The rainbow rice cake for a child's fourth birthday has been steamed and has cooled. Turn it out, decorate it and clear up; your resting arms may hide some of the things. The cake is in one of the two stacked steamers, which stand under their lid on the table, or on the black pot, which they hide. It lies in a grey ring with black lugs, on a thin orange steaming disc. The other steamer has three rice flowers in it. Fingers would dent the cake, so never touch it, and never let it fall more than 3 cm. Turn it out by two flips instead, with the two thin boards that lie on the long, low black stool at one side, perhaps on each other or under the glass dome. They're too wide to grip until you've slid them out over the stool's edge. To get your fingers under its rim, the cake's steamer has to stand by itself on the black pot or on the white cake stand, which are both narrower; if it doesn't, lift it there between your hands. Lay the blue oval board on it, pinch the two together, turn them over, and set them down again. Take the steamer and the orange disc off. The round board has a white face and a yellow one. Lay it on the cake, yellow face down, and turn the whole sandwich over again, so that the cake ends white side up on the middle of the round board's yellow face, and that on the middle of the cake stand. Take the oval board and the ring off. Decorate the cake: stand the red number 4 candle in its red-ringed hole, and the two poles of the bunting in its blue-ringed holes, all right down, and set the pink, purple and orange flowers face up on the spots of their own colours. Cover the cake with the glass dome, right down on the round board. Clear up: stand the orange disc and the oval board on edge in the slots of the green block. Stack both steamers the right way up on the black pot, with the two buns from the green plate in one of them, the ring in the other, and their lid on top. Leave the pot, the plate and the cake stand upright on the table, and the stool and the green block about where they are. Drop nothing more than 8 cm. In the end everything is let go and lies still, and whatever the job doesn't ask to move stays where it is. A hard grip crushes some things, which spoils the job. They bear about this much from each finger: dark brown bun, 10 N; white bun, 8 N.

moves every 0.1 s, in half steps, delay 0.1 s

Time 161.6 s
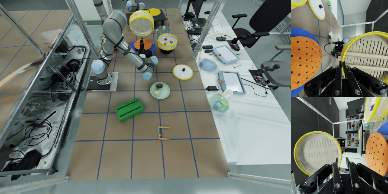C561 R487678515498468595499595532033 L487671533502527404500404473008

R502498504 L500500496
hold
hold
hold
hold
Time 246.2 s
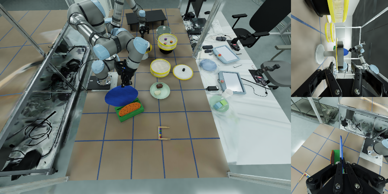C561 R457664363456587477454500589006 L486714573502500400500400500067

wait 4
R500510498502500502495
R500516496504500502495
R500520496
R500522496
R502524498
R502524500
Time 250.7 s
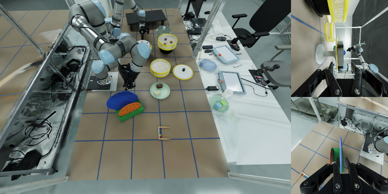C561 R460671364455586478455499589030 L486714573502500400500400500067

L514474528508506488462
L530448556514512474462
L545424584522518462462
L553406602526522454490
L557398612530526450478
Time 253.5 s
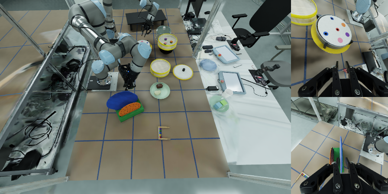C561 R461671364455586478455499589030 L489711574459585467409463518029

L577442400541586410500
L565436408532568426500
L548444426522548444500
L530460448514532464500
L516476468508518480500
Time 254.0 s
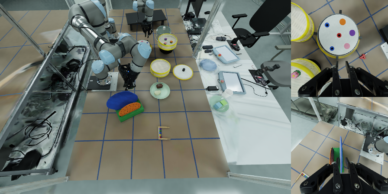C561 R461671364455586478455499589030 L500704561493600497415496553029

L508488482504510490500
L502494490502504496500
L500498494
L498500496
L498500496
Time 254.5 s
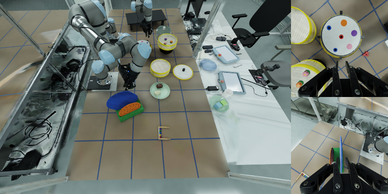C561 R461671364455586478455499589030 L502701558500600500418500558029

L498500496
L498502496
hold
L498502498
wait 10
L500514500
L500526500
L502536500
L504542500
L504546498
L504548498
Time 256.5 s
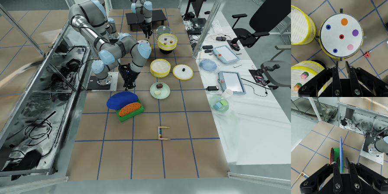C561 R461671364455586478455499589030 L502705558500600500418500558029

L504548500500502500500
L504548500
L504536500
L502524500
L502514500500500498471
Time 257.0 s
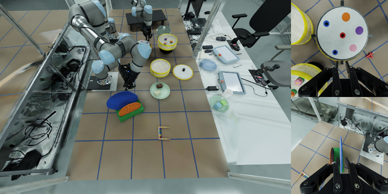C561 R461671364455586478455499589030 L502712558500600500419499558029

L502506500500500498471
L502504500500500500471
hold
L502500502500500500486
L500500502500500500490
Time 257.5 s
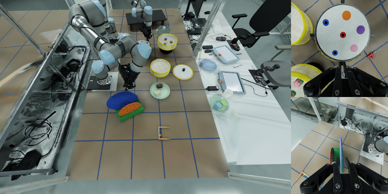C561 R461671364455586478455499589030 L502713558500600500419500558010

L500500502500500500490
L500500502500500500490
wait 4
L500496500
L498492500
L498480502
L498470502
L502458500
L502454500
L502450500
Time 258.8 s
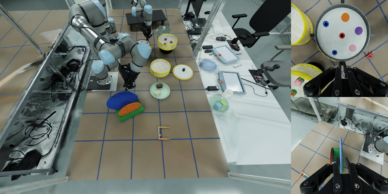C561 R461671364455586478455498589030 L502711558499600500419499558010

L502450500
L502440500
L502430500
L502442500
L502456500
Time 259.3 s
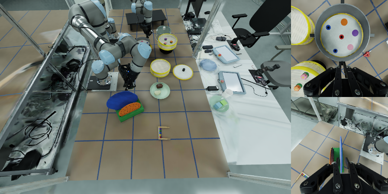C561 R461671364455586478455498589030 L502703558499600500419499558010

L502474500
L502484500
L502492500
L502496500
hold
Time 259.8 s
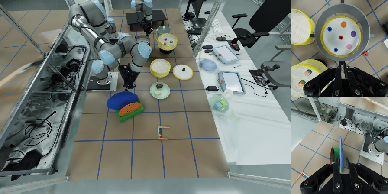C561 R461671364455586478455498589030 L502699558499600500419499558010

hold
L512498502500498498490
L542490508500492498490
L586478517500482500490
L636468531500472500490
L678458549500462500490
L712454565500452500490
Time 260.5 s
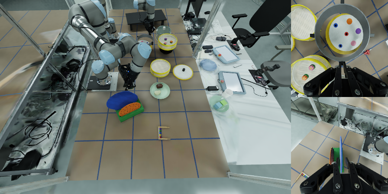C561 R461671364455586478455498589030 L511696559500600500415500553010

L733456583500448500490
L737462599500444500490
L727470607500446502490
L703478609500450502490
L667486599500456502490
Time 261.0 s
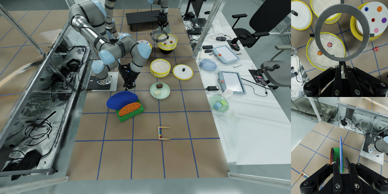C561 R461671364455586478455499589030 L545689571500600500404500529010

L622494579500466500490
L578498556500478500490
L546502534500488500490
L524504518500494500490
L512504510
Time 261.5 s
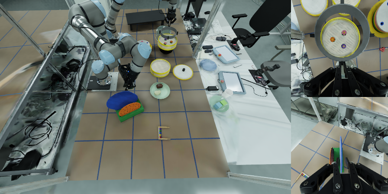C561 R461671364455586478455499589030 L562687582500600500401500513010

L506506506
L502506504
L502506504
L502504504
L500504504
L500504502
L500504502
L500504502
L500504502
L500504502
L500504502
L500504502
L500504502
L500504502
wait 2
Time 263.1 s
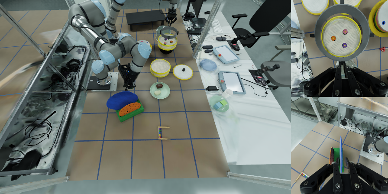C561 R461671364455586478455499589030 L563687583500600500401500512010

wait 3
L500512498
L500524496
L498534496
L498542496
L496544494
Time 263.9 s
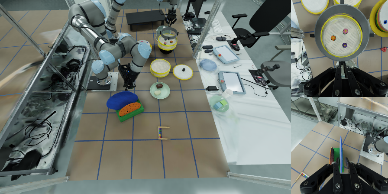C561 R461671364455586478455499589030 L563690583500600500401500512010

L496544494
L496542494
L496536494
L498532496
L498530496
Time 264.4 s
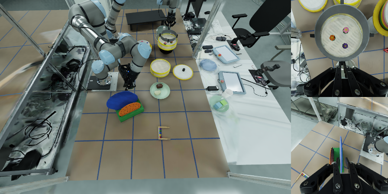C561 R461671364455586478455499589030 L563696582500600500401500512010

L498528496
L500528496
L500526496
L500518498
L500516498
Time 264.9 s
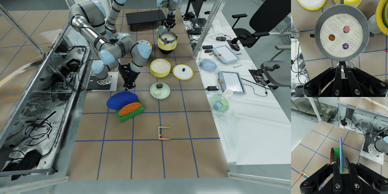C561 R461671364455586478455499589030 L563700582500600500401500512010

L498516498
L498514498
L498514498
L500512498
L500512498
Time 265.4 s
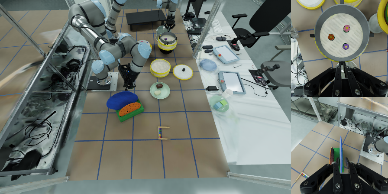C561 R461671364455586478455499589030 L563703582500600500401500512010

L500512498
L500512498
L500510498
L500510498
L500508498
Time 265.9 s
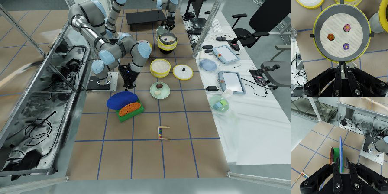C561 R461671364455586478455499589030 L563704582500600500401500512010

L498508498
L498508498
L498508498
L500508498
L500508498
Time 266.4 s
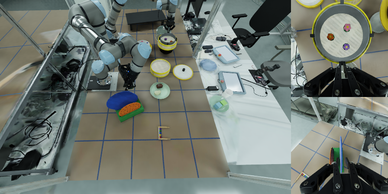C561 R461671364455586478455499589030 L563706582500600500401500512010

L500510498
L500510498
L500508498
L500504498
hold
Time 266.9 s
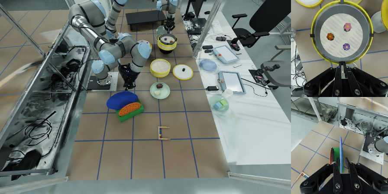C561 R461671364455586478455499589030 L563707582500600500401500512010

hold
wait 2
L498500498500500500519
L498500498500500500519
L498500498500500500519
L500500498500500500519
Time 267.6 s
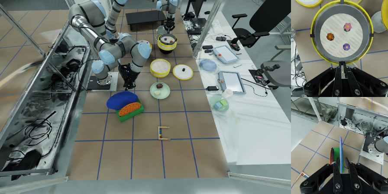C561 R461671364455586478455499589030 L563707582500600500401500512015

L500500498500500500509
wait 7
L500468500
L500440500
L462416506500512506533
L424400510500526512533
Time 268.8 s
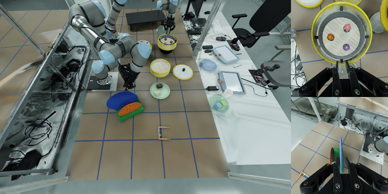C561 R461671364455586478455499589030 L562705582500600500401500513029

L388394515500540520533
L366392519500548524533
L390418517500538520518
L422444514500526514500
L454468510500514508500
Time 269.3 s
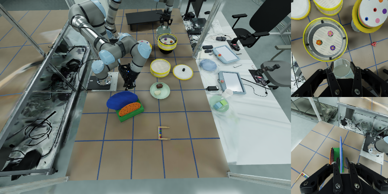C561 R461671364455586478455499589030 L548690583491600501405491530062

L476484506500508504500
L488492504
L494496504
L496496504
L498498504
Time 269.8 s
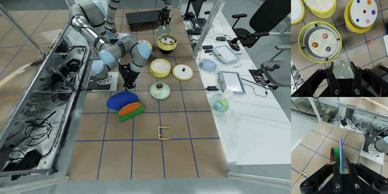C561 R461671364455586478455499589030 L544688584488599502407488535062

L498498504
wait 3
L496504502500500502500
L484518504498508506500
L468540508498518510500
L446566512496530518500
L422590516492542524500
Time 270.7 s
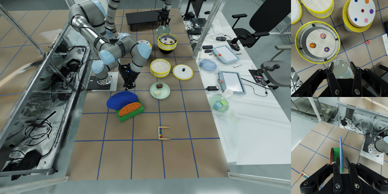C561 R461671364455586478455499589030 L542689585486599502409486538062

L398612523488552530500
L374630525484562536500
L350642527480570540500
L330648529474576544500
L310648529468580548500
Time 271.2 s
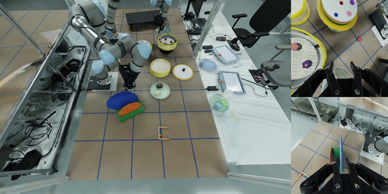C561 R461671364455586478455499589030 L526707588470596502426476563062

L296642527464580548500
L288632525458578550500
L284620523454574548500
L286606519452570546500
L294590515452564542500
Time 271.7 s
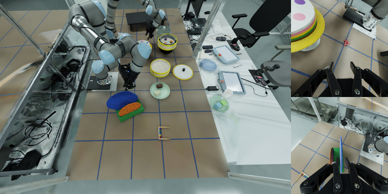C561 R461671364455586478455499589030 L496728592448585502465477591062

L310576513454556538500
L332560509460546534500
L364544507466536528500
L400530505474526520500
L436518502484516512500
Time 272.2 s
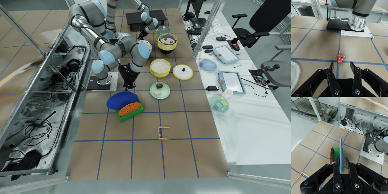C561 R461671364455586478455499589030 L468739594432574501495494600062

L464510502490510506500
L482506500496506504500
L492504500
hold
hold
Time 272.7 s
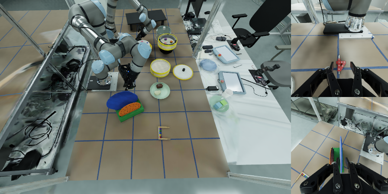C561 R461671364455586478455499589030 L462740594429571501501500600062

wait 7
L494508500
L488518498
L480528498
L474536496
L472538496
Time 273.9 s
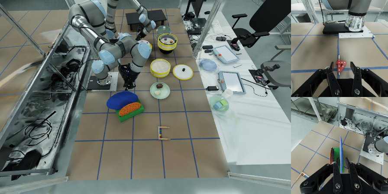C561 R461671364455586478455499589030 L461742594429571501501500600062

L476534496
L482528496
L488524498
L492516498
L494512500
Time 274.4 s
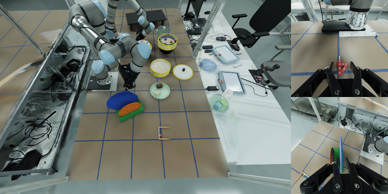C561 R461671364455586478455499589030 L458747594429571501501500600062

L496506500500500500460
L496504500500500500460
L498502500500500500460
hold
L498502500500500500460
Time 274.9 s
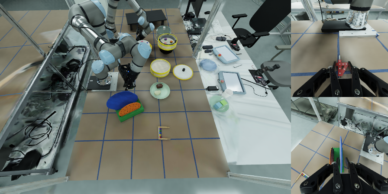C561 R461671364455586478455499589030 L458748594429571501501500600045

L498502500500500500460
L498502500500500500460
L498500500500500500460
L498500500
L498500500
L498500500
L498500500
L498460500
L498420500
L498406500500500484490
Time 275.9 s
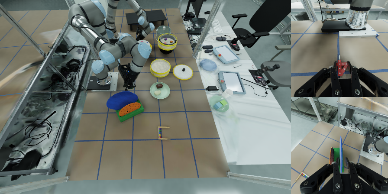C561 R461671364455586478455499589030 L458747594429571501501500600042

L502406500502500468490
L502414500504500454490
L500424500506500446490
L502428500506500440490
L502432500506500438490
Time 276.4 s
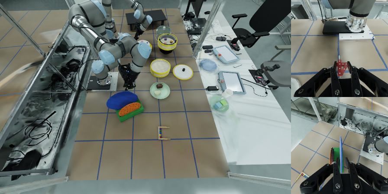C561 R461671364455586478455499589030 L458733594442581502501498600042

L502432500506500436490
L502432500506498436490
L502432500506498436490
L502432500504498436490
L504432500504498436490
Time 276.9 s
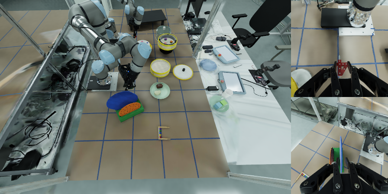C561 R461671364455586478455499589030 L459723594472596505500495600042

L504432500504498436490
L504432502504498436490
L504430502502498436490
L502430502502498436490
L502430500502496436490
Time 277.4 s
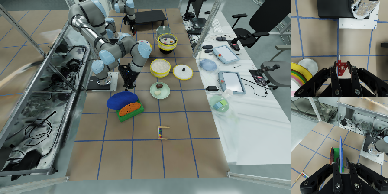C561 R461671364455586478455499589030 L460712594505600506497494600042

L502430500502496436490
L504430500500496436490
L504430500500496436490
L504428500500498436490
L502446500500498452490
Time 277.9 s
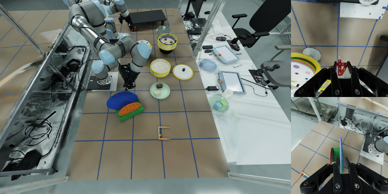C561 R461671364455586478455499589030 L461702594538592507493495600042

L500464500500498468490
L498480500500498482490
L498492500500500490490
hold
hold
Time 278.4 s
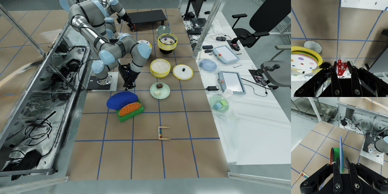C561 R461671364455586478455499589030 L461696594553585507492497600042

hold
hold
hold
hold
hold
